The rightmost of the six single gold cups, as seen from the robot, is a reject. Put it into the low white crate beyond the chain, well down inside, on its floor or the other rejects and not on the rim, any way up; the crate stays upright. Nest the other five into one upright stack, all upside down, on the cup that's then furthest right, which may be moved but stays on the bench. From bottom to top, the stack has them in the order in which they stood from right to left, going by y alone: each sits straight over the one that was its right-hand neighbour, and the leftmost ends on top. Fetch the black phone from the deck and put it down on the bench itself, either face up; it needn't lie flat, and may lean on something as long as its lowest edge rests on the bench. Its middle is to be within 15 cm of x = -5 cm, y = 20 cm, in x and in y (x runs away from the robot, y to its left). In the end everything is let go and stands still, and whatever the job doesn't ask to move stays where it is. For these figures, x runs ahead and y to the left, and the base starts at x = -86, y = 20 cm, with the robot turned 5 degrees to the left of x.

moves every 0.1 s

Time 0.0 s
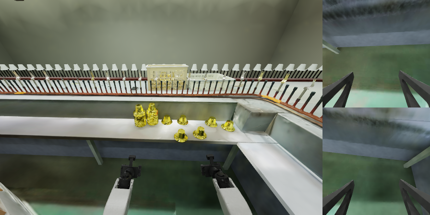C529 R585685369507562579599487501088e576655216 L444687369494563577599512498089e450655217 E500529

R499500491499500500492 L497497494501500499500
R500501481499501500492 L495493488502499498500
R499503466498501501494 L491489476503498498500
R498506455496501502500 L487488468503498497500
R497506449495502502500 L486486462504498497500
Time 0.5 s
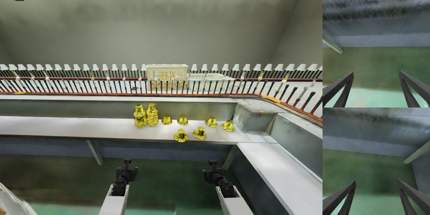C529 R584685356507563577599490500081e574654205 L440681360493560580599510501089e450654208 E500529

R497505448496502502500 L486486461504498496500
R496504448496502502500 L486484460505498496500
R497504447496502502500 L486482460505498496500
R498504448496502502500 L485475461506497496500
R497504449496502502500 L483469462506497497500
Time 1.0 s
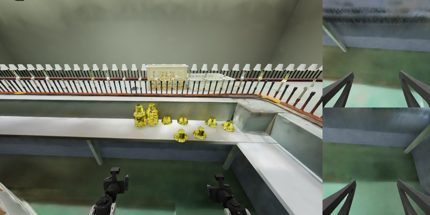C529 R582685334506567574600493497081e570650186 L432672344492553584600505506089e450651190 E500529

R498505449496502501500 L482459470507496498500
R498504450496502501500 L482454477508496498500
R497504450496502502500 L482448488508496499500
R497503451496502502500 L483444497508496500500
R497503452496501502500e503475458 L484441502508496500500
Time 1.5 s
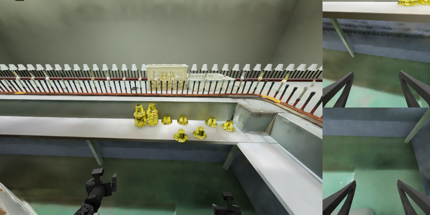C529 R580685309506571570600497494081e566640163 L421647334486541590599502514089e451648182 E500529

R498503452496501502500e506473459 L484439504509496500500e494504514
R499504452496501501500 L484440505509496501500e492505516
R498503452496501501500 L485443505508497501500
R497503454496502501500 L486450504507497501500
R497503456497502501500 L489457504506498500500
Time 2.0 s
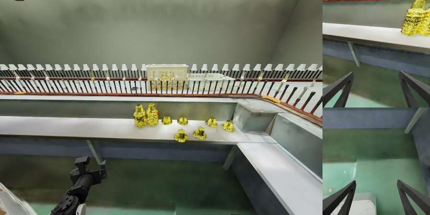C529 R579686288506575566600500492081e565627146 L413621335479530593598501521089e449651189 E500529

R498503466497501501500e506474474 L492471503504498500500
R499503473497500501500e510480481 L494479503503499500500
R501501487 L498489502e491500503
R500500496 L500496501e492499499
L500498501
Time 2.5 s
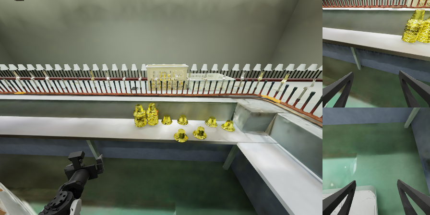C529 R579686279506577564600500490081e566620139 L411613336477526594597501523089e447651193 E500529

hold
hold
R500494500e501493500 L500492500e501493500
R500487500e500486500 L500485500e501486500
R500481500e500480500 L500480500e501480500
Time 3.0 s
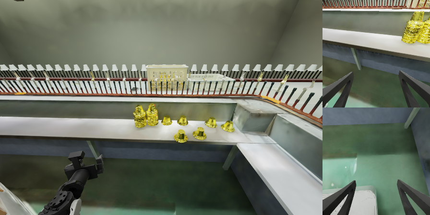C529 R581687277505576564600500492081e570621136 L412614332476526593597501525089e450652189 E500529

R500478500e500478500 L500478500e500478499
R501478500e501478500 L501478500e500477500
R500478500e501477500 L500477500e501477500
R500478500e501477500 L500477500e501477500
R501478500e500477500 L500477500e500477500
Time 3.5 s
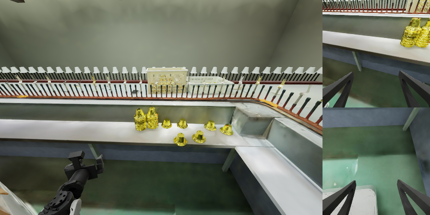C529 R579687273505576564600500492081e568621132 L411614328476526594597501524089e448652185 E500529

R500478500e500478500 L501477501e501478500
R500478500e500478500 L500477500e501478500
R501478500e501478500 L500477500e500478499
R500478500e501478500 L500478500e500477499
R500478500e501477500 L500477500e501477499
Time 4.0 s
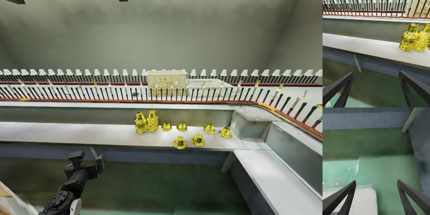C529 R581689274505576564600500491081e569623133 L413616330477526594597501524089e450654186 E500529

R501478500e501477500 L500477500e501477500
R500478500e501477500 L501477500e501477500
R500478500e500478500 L501478501e501478500
R500478500e500478500 L500477500e500478500
R501478500e500478500 L500477500e500478500
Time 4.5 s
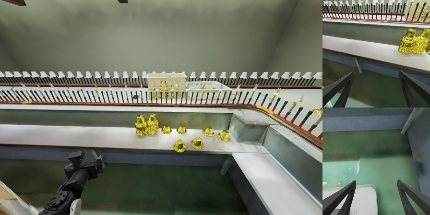C529 R582689279505576564600500492081e571623138 L414616335477526594597501524089e451654192 E500529

R501479499e501477500 L500478500e501477499
R500478500e501477500 L500477500e500477500
R500478500e501477500 L500477500e500477500
R500478499e501477500 L500477500e501477500
R500478500e500477500 L500477500e500477500
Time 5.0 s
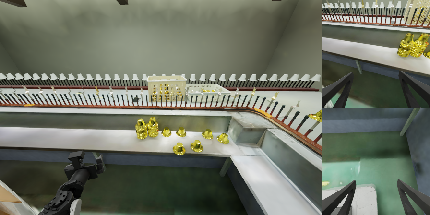C529 R581689278505576564600500492081e570623138 L413616333476526593597501524089e450654190 E500529

R500478500e500478500 L500478501e500478500
R501479499e501478500 L501478501e501478500
R501479499e501477500 L500477500e501478500
R500478499e501477500 L500477500e500477499
R500478500e500477500 L500477500e500477499
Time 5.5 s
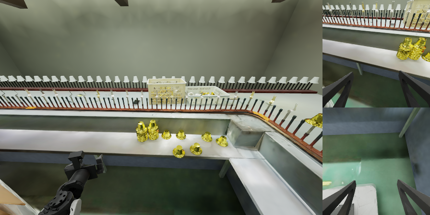C528 R578688275505576564600500491081e566623135 L411615332477526594597501524089e447654189 E500529

R500478500e500477500 L500477500e501477500
R500478500e501477500 L500477500e501478500
R501478500e501478500 L500477500e500478500
R500479499e501478500 L500477500e500478500
R500479499e500477500 L500477501e500477500
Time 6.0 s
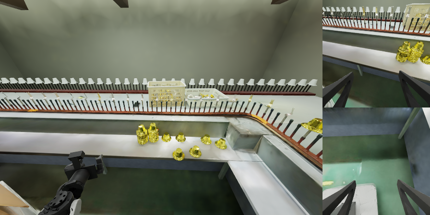C529 R582689275505576564600500491081e569623134 L414616331477526594597501524089e450654188 E500529

R501478499e500477500 L501477501e501477499
R501478500e501477500 L500477500e501477499
R500478500e501478500 L500477500e500478499
R500478500e501478500 L500477500e500478500
R500478500e500478500 L500477500e501478500
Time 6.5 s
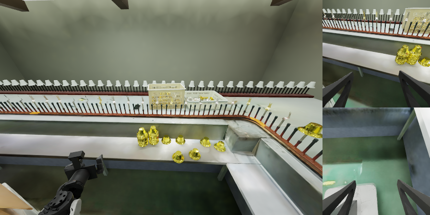C528 R577687273505576564600500491081e565621133 L409614329477526594597501524089e446653186 E500529

R500478500e500477500 L500478500e501477499
R501478499e501477500 L500477500e500477499
R501478500e501477500 L500477500e500477500
R500479499e501478500 L500477500e501478500
R500479499e500477500 L501478500e501478500
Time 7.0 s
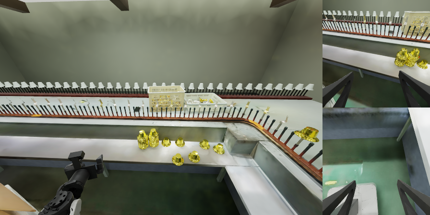C529 R580688275505576564600500491081e568622134 L412615331477526594597501524089e448653188 E500529

R500478500e500477500 L501477501e501478499
R500478500e501477500 L500477500e500477500
R501478499e501477500 L500477500e500477500
R500478499e501477500 L500478500e501478499
R500479499e500477500 L500477500e500478500
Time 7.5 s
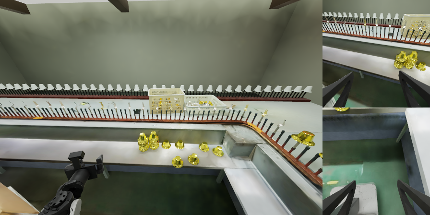C529 R582687272505576564600500491081e570621132 L414614328477526594597501524089e451652185 E500529

R500478500e500478500 L500477500e500477500
R501478500e501478500 L500477500e500477500
R501478499e501477500 L500477501e501477500
R500479499e501477500 L500477500e501477500
R500479499e500477500 L500477500e500477500
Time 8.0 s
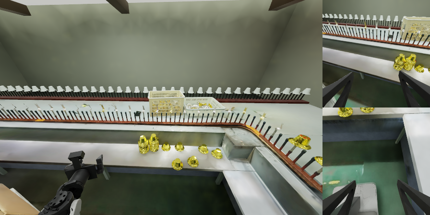C529 R580690273506576564600500491081e567624133 L413617331477526594597501523089e448655187 E500529

R500478499e500478500 L501477500e500478499
R501478499e501477500 L500478500e501478500
R501479500e501478500 L500477501e501477500
R500478500e501477500 L500477501e500477500
R500484499e500483500 L501483500e500483500
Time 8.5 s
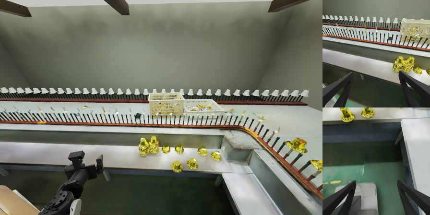C529 R581690275505576564600500492081e570625135 L413617331476526594597501524089e450656188 E500529

R500491499e501491500 L500490500e500491499
R501497499e501496500 L500496500e501496499
Re501498500 Le501498499
Re500499500 Le501498499
Re500499500 Le500498499
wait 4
E501645
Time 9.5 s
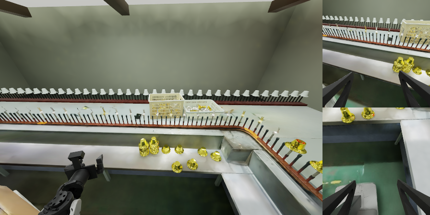C529 R579690273505576564600500491081e567624132 L411617329477526594597500524089e447655185 E500532

E501645
E500603
E500529
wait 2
B505500500
B510500500
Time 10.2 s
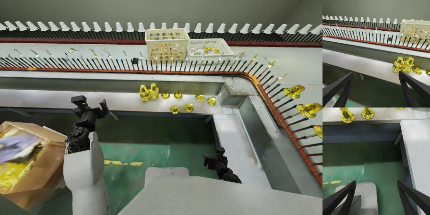C558 R584679275505576564600500492081e573614135 L416606330477526594597500524089e453645188 E500558

B515501500
B518501500
B519501500
B520501499
B520502499
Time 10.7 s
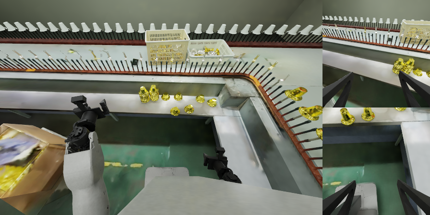C558 R581682271505576564600500492081e570616130 L413608326477526594597500524089e450647183 E500558

B520502499
B520502500
B520502500
B519502499
B519502499
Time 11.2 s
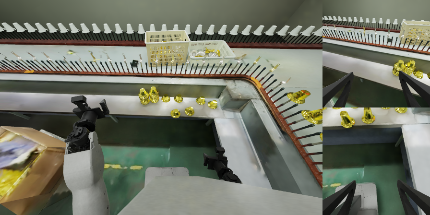C558 R580684274505576564600500491081e568618134 L412611330477526594597500524089e449649187 E500558

B519502500
B520503500
B520503500
B520503499
B520502499
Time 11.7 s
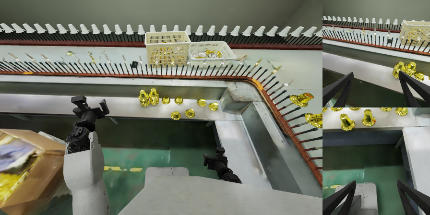C559 R582683270505576564600500492081e570617129 L414610326477526594597500524089e451648183 E500558

B520502500
B520502499
B520502499
B520502499
B520502499
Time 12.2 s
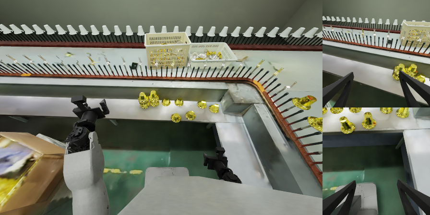C558 R577685271505576564600500492081e565619130 L409612327477526594597500524089e446650184 E500558

B520502500
B519503500
B519503499
B519503499
B520502499
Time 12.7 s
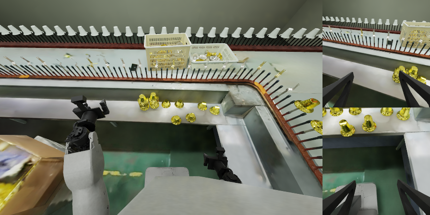C559 R581685268506576564600500491081e569619127 L414612325478526594597500523089e449650181 E500558

B520502499
B520502500
B520502500
B520502499
B520502499
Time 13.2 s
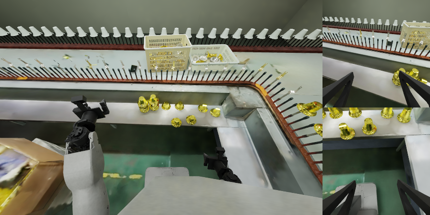C558 R578683271505576564600500491081e566617130 L410610327477526594597500524089e446648184 E500558

B520502499
B520503499
B520503499
B519503500
B519502500
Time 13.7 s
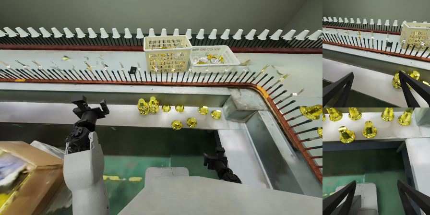C559 R575685273506576564600500491081e562619133 L407612330477526594597500523089e443650187 E500558

B519502499
B520502499
B520502499
B520502499
B520502499
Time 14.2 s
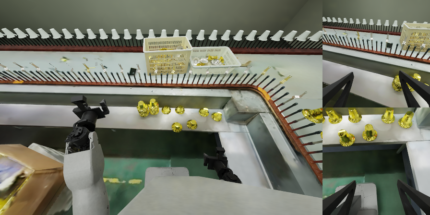C558 R581683272505576564600500492081e570617131 L413610326476526594597500525089e450648183 E500558

B520502500
B520503500
B520503499
B520503499
B520502499
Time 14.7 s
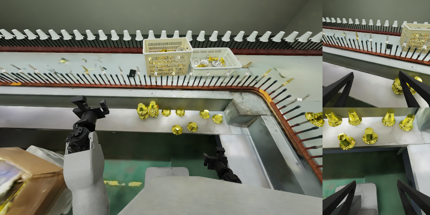C558 R581683272505576564600500491081e569617131 L413609328477526594597500524089e449648185 E500558

B519502499
B519502499
B519502499
B520502500
B520502500
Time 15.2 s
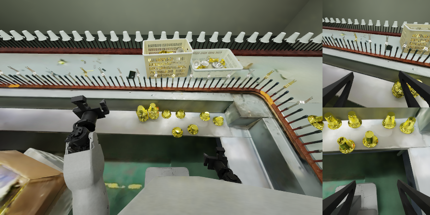C558 R582682273505576564600500493081e572616132 L414609327476526593597500525089e452647185 E500558

B520502499
B520503499
B520503499
B520503499
B520502499
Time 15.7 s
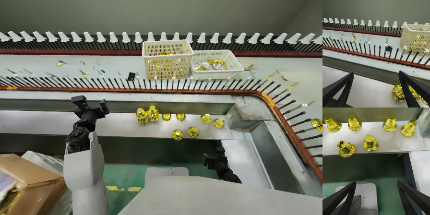C558 R580684272506576564600500491081e567618131 L413610329478526594597500523089e448649186 E500558

B520502500
B520502500
B520502499
B519502499
B519502499
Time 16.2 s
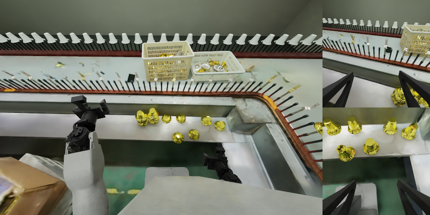C558 R583679275505576564600500492081e572613135 L415606330476526594597500524089e452644187 E500558

B519503499
B520503500
B520503500
B520502499
B520502499
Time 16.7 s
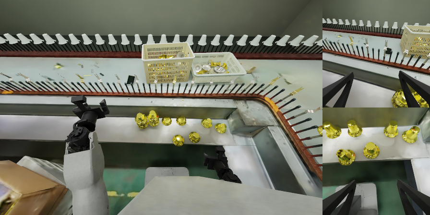C559 R581683269506576564600500490081e567617129 L414610327478526594597500522089e448648184 E500558

B520502499
B520502499
B520502500
B520502499
B520502499
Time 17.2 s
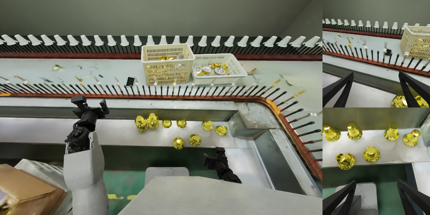C558 R587678272505576564600500492081e576612132 L419604327477526594597500524089e456643184 E500558

B519503499
B519503499
B519503499
B520502499
B520502500
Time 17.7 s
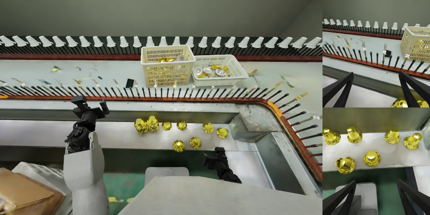C558 R581684274504576564600500493081e571618133 L412611328476526593597500525089e451649185 E500558

B520502500
B520502499
B520502499
B520502499
B520502500
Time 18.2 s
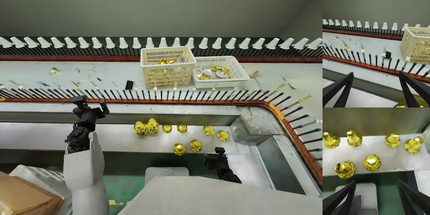C558 R578681272505576564600500492081e567615131 L409608327476526594597500524089e447646184 E500558

B520503499
B519503499
B519503499
B519502499
B520502500
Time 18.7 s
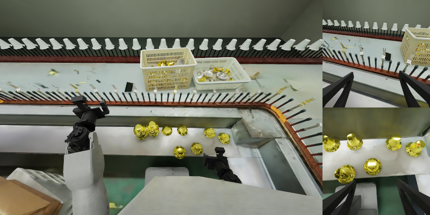C558 R582684273505576564600500492081e571618133 L414611328476526594597500524089e451649185 E500558

B520502500
B520502499
B520502499
B520502499
B520502499
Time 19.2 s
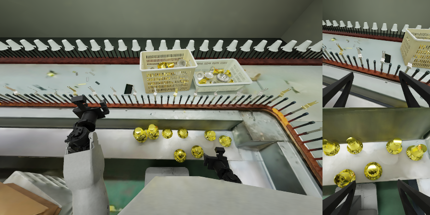C558 R578681275505576564600500492081e567615135 L410608331477526594597500524089e447647188 E500558

B520503499
B520503499
B519503500
B519502500
B519502499
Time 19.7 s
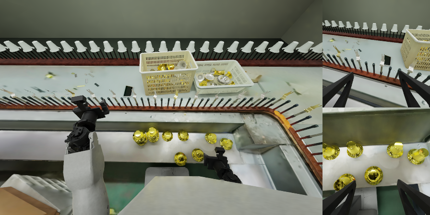C558 R578682271505576564600500492081e566616130 L409609326477526594597500524089e446647183 E500558

B520502499
B520502499
B520502499
B520502499
B520502500
